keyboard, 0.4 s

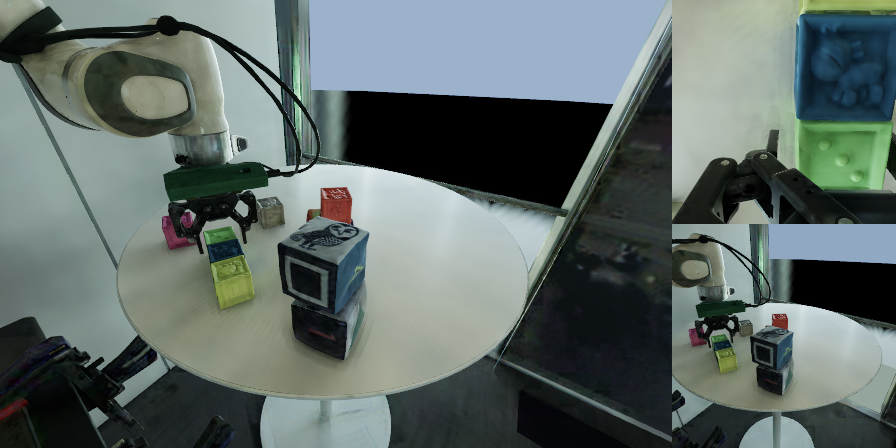R -214 294 423, -1 100 0, -87 -1 -49, 74. Camera 324, 1 49 87, 100 -3 0

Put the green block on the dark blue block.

> a2 s1 x40
